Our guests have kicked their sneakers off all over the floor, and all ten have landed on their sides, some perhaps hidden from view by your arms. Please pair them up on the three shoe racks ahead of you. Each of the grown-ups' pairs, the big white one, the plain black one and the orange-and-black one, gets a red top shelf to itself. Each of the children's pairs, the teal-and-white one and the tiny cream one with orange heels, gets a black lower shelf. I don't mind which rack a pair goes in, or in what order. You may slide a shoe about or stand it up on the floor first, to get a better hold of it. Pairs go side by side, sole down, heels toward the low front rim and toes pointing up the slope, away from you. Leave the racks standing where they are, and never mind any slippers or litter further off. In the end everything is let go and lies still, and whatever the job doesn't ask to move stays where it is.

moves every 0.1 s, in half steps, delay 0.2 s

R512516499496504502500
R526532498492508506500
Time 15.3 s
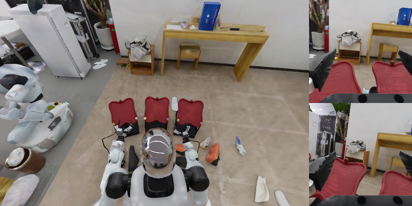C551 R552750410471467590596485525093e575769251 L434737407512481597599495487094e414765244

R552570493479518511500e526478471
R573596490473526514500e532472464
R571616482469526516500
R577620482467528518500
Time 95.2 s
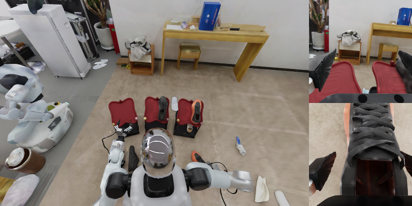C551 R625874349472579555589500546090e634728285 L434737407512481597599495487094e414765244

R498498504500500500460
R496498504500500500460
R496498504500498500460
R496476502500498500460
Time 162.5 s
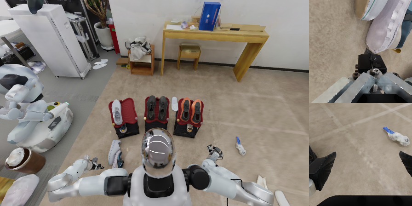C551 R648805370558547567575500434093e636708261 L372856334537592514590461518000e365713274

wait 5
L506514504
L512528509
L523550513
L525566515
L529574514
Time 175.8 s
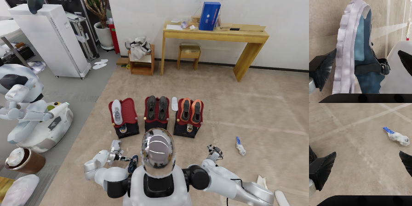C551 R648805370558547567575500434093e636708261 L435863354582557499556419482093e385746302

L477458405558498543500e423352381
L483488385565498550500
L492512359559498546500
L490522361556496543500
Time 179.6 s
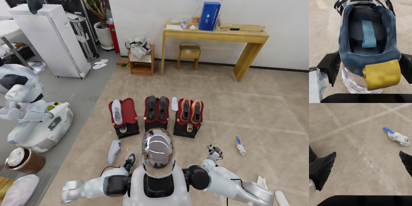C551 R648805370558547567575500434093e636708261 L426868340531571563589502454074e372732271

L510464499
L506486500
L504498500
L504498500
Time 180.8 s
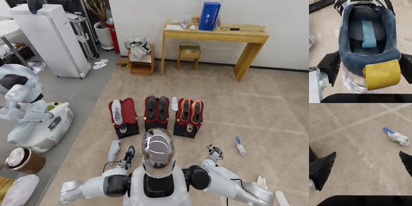C551 R648805370558547567575500434093e636708261 L429854357520564574595504470074e372732271

L516468643524464497490e569598512
L516468643524464497490e581600519
L512468643524464497490
L506472641522468499490
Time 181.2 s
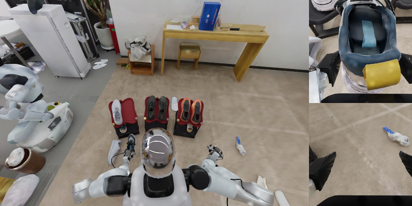C551 R648805370558547567575500434093e636708261 L434848386501550586600505496074e384750274

L502474636520470499490
L493482624516478499490
L486488611512484501490
L472494597506490502490e551522553
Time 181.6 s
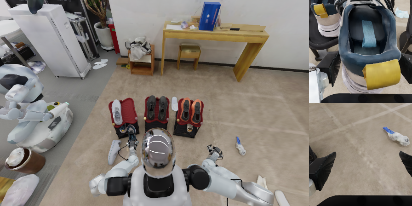C551 R648805370558547567575500434093e636708261 L436843412482538591598502518074e401765284

L475496591504494500490e543514549
L469498586504494500490
L469498586
L471500580
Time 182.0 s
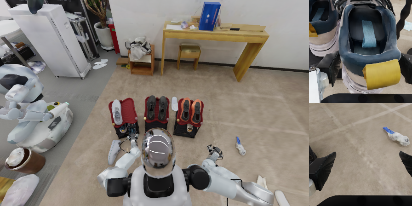C551 R648805370558547567575500434093e636708261 L433842431477534591597501524074e411770295

L472502574502496502490
L477506559
L485508545
L486510533
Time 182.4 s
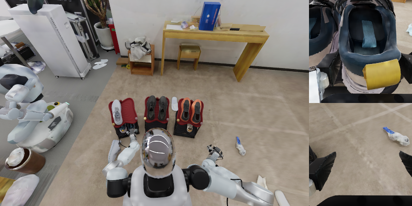C551 R648805370558547567575500434093e636708261 L428843446475533591596501526074e418770306

L489512525
L491508520
L495504514
L498500508502500500514
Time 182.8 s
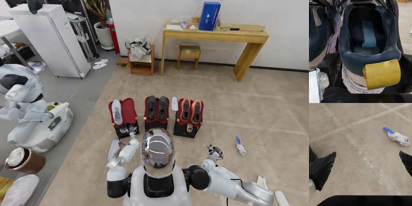C551 R648805370558547567575500434093e636708261 L426845452474533591596502527074e422769312

L500498506502500500513
L500498504500500500511
L498500502498500500505
hold
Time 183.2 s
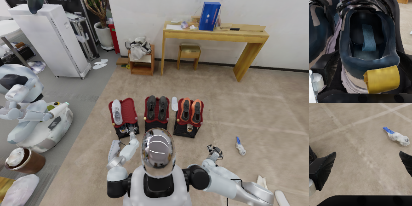C551 R648805370558547567575500434093e636708261 L426846453474532591596501527083e423769314

hold
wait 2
L503496490
L505492480
L515488453
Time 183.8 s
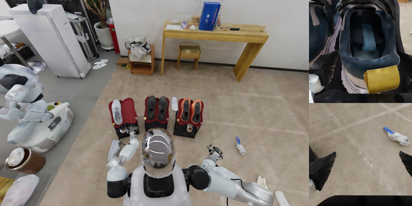C551 R648805370558547567575500434093e636708261 L426845453474532591596501527086e423769313

L522486433
L531484418
L537478412
L530482400490510501500
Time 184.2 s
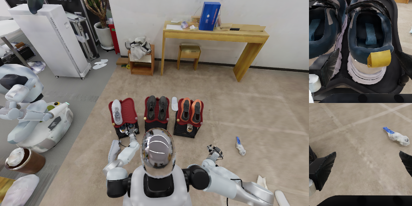C551 R648805370558547567575500434093e636708261 L427842444473532591596502528086e416769305

L520486391482518505500
L475496404465528508500
L448508421449538509500
L404504432443536509500
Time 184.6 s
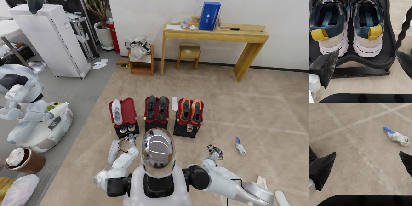C551 R648805370558547567575500434093e636708261 L429840424480542589598508519086e402765291

L392506434440532507500e403394488
L390506422444524505507e424404490
L391506412450516501507
L402512396450510499506
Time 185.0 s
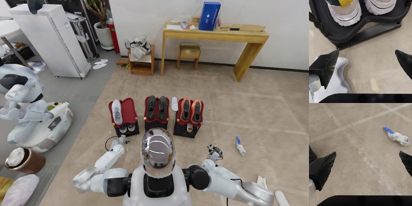C551 R648805370558547567575500434093e636708261 L410844407497576565598514489086e380744286

L400512390452504499500
L410512391456502497500
L414514393458500498500
L436512420470498498500e476428531
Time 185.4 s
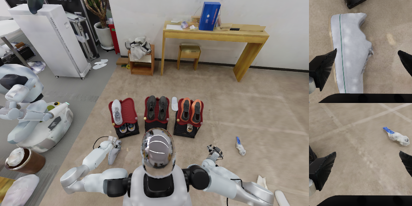C551 R648805370558547567575500434093e636708261 L391846385502594535597506478092e370728285

L449508443480500501500
L480508467490500499500
L491504485
L498502496
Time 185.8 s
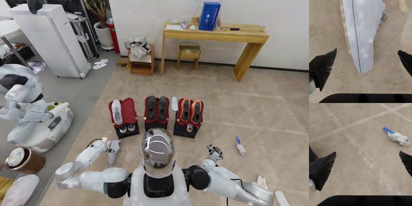C551 R648805370558547567575500434093e636708261 L380848371504599517597500478092e366717288

hold
L500502496
L500502496
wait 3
L502518502
L504534504498502500500
L508554506
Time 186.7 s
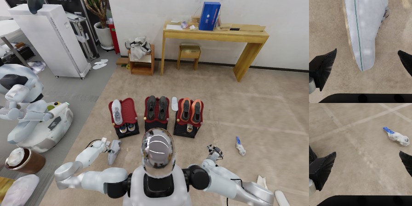C551 R648805370558547567575500434093e636708261 L379848370503599516598500478092e366717289

L506562508
L502556506e516526537
L498548502e512516535
L494540506
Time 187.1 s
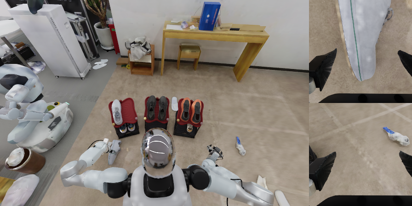C551 R648805370558547567575500434093e636708261 L381858372504599515597500477092e369723293

L500538508
L500540506
L498540504
L498542502e516516531
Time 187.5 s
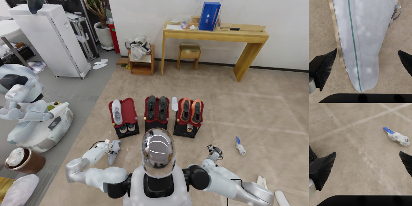C551 R648805370558547567575500434093e636708261 L381867373504599515597500477092e372727299

L498540504e518516533
L498538506
L498538506
L498532504
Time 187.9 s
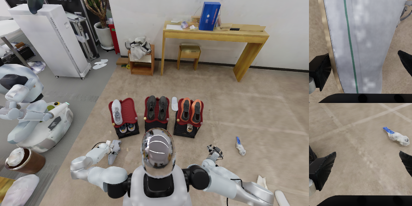C551 R648805370558547567575500434093e636708261 L381875374504599515597500477093e375731303

L498526500
L498514500498500502460
L498504498498500502460e503494514
L500500500500500500460e499490514
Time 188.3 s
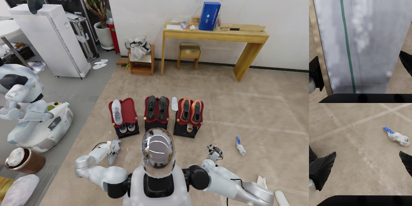C551 R648805370558547567575500434093e636708261 L381880375503599515597500477089e378735306

L504500502500500498460
L504476502500500500460
L504450502500500500460
L502434508
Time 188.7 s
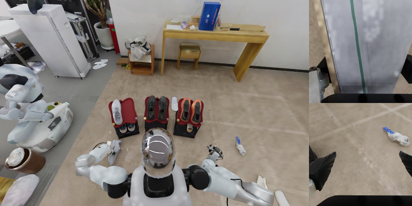C551 R648805370558547567575500434093e636708261 L381880374503599514597500477073e377733308

L501432514
L505458510
L507484510e494484506
L504496506e499492510
